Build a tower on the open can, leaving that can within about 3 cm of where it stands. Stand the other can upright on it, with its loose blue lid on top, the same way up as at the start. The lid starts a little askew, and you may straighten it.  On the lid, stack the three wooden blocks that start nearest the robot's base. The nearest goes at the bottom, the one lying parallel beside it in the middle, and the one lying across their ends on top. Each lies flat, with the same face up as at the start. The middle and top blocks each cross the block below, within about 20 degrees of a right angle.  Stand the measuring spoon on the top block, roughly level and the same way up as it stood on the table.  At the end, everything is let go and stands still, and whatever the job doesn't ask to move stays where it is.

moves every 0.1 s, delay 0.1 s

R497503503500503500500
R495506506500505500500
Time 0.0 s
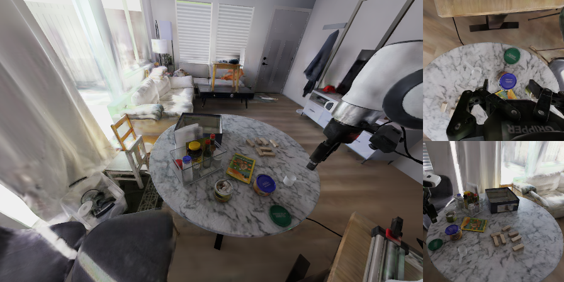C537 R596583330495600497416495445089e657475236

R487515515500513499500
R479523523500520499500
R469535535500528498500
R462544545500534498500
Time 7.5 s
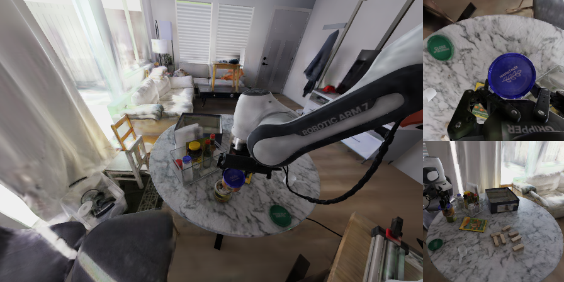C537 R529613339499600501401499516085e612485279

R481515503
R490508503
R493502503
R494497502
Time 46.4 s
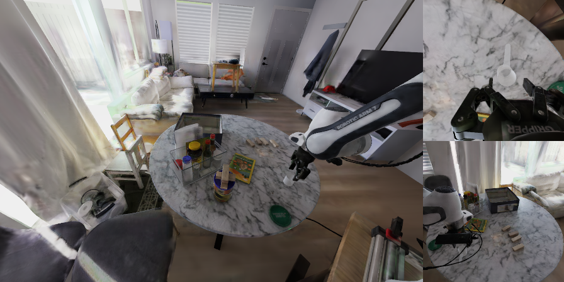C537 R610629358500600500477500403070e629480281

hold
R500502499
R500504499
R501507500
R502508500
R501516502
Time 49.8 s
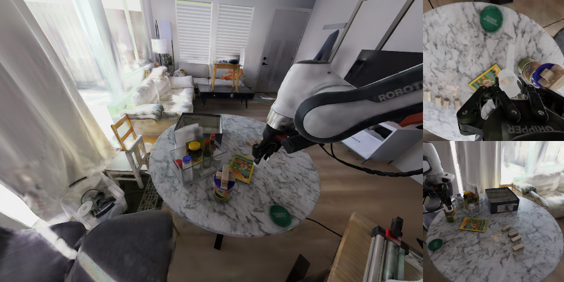C537 R553592345496600507408499460046e631475265

R426480481501540497490
R430493485501537497490
R435503489501535496490
R452516495501527495490
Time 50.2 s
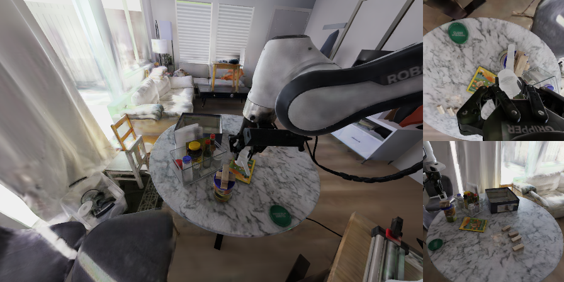C537 R531584337496600508400496496046e625476266

R467526499501519495490
R483528502501512495490
R494525504502508496490
R498515504502505497490
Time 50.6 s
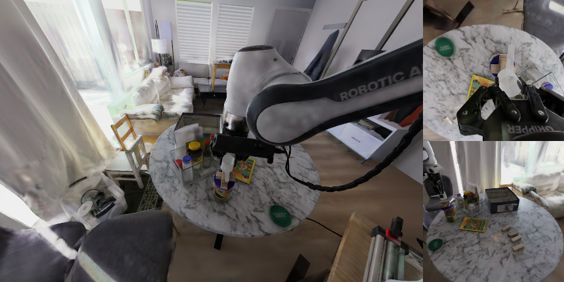C537 R520590335499600507401498513046e616480270

R500507504503504497490
R501501503503503497490
R501500503503503498490
R501500502503503498490
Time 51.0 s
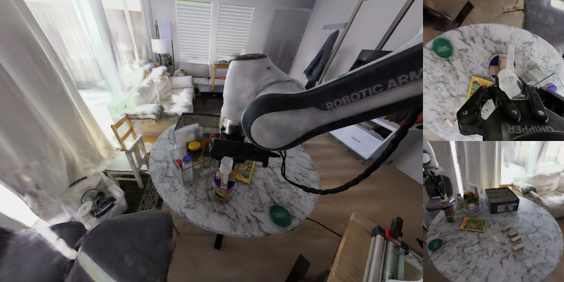C537 R520593336500600507401499514046e614481272

R502501502502503498490
R501501501502502498490
hold
hold
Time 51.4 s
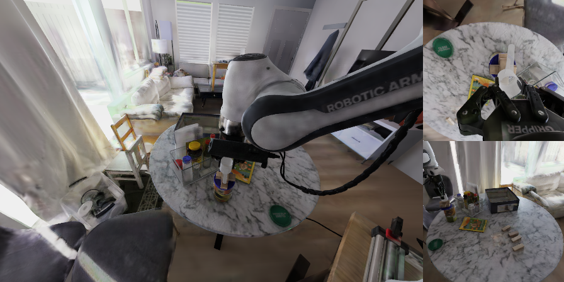C537 R520593336500600509401499516046e614481272

hold
hold
hold
hold
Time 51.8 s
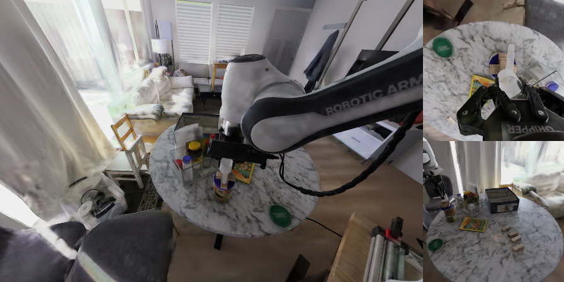C537 R520593336501600510401500516046e613481271

hold
hold
hold
hold
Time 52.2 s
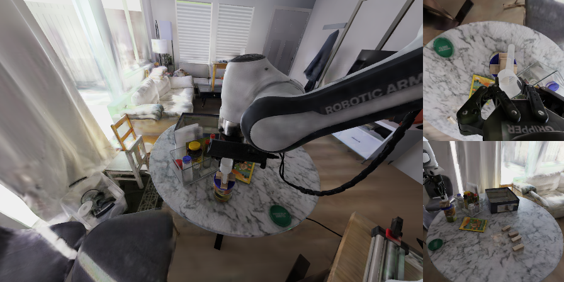C537 R520593336502600510401500516046e613481272

R500503499
R500506499
R500506500500500500524
R500506500500500500524
R500504500500500500524
R499502500500500501517
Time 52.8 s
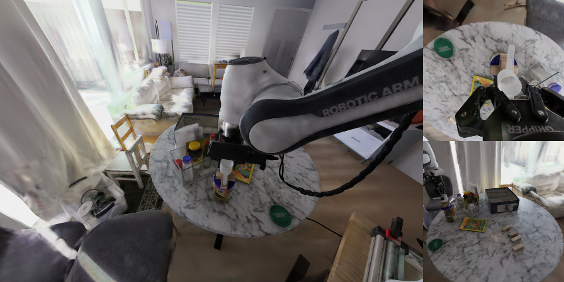C537 R520595336502600509401501516057e613482272

R499496501500500501511
R499491501
R499477500500500501509
R501465500500500500507
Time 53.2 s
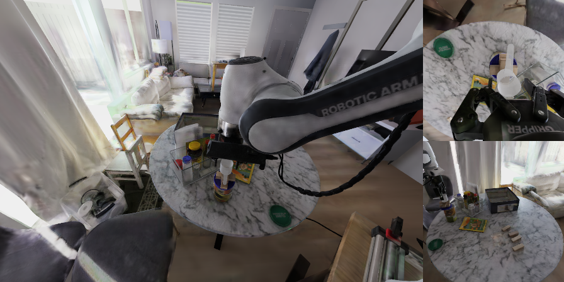C537 R520594336502600509401501516073e613482272

R502454498500500500512
R503448497500500501507
R504455496500499501507
R505466495
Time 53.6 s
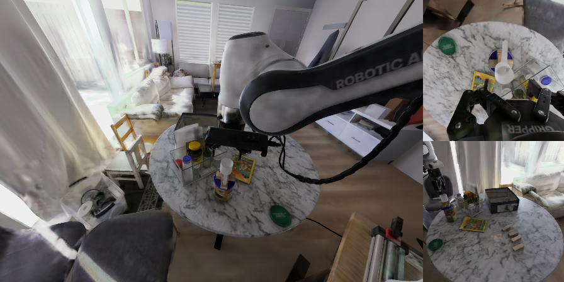C537 R519583337502599510402501517086e615480270

R505481494
R504491495
R503497495
R503498495
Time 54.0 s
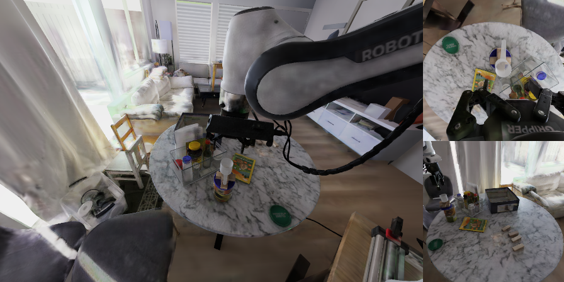C537 R519577337502599511402500518088e617479269

R503498495
R503498495
R502498496
R502498496
R502498496
R502499497
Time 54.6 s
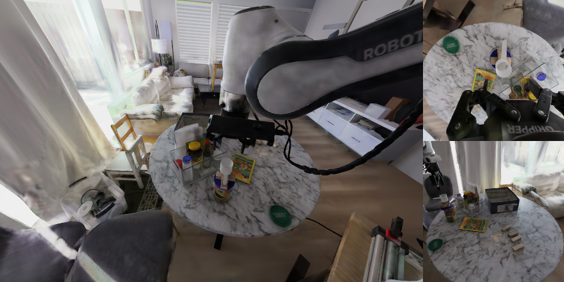C537 R520576337502599510401501516088e617479269

R502500497
R502501498
R502501499
hold
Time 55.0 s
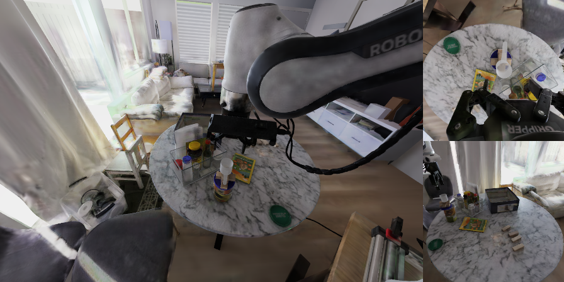C537 R520576336502600510401500516088e618479268

hold
hold
hold
hold
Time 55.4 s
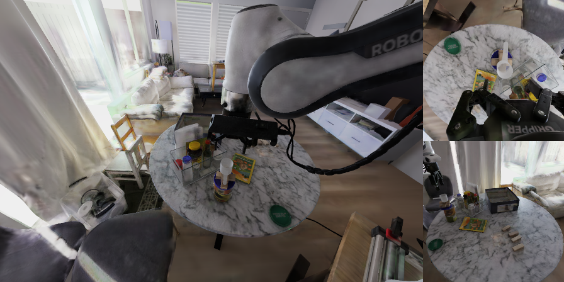C537 R520576336502600509401501516088e618479268

hold
hold
hold
hold
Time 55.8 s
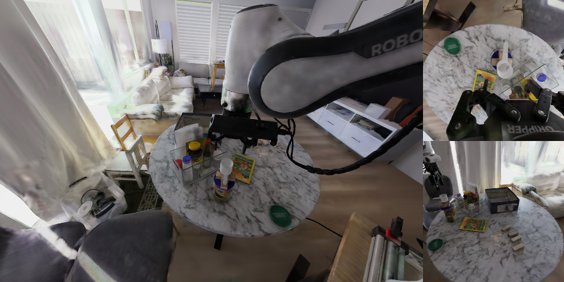C537 R520576336502600509401501516088e618479268

hold
hold
hold
hold
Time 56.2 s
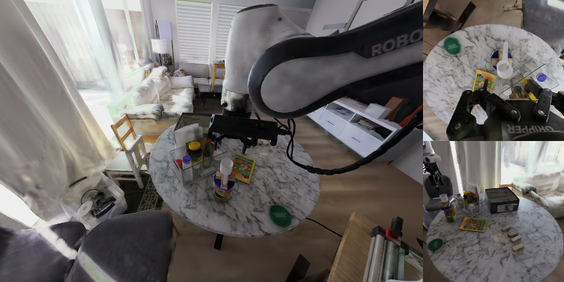C537 R520576336502600509401500516088e618479268

hold
hold
hold
hold
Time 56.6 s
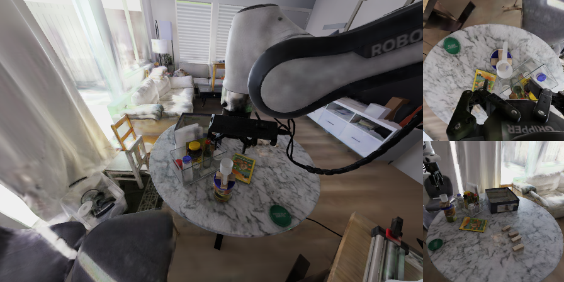C537 R520576336502600510401500516088e618479268

done
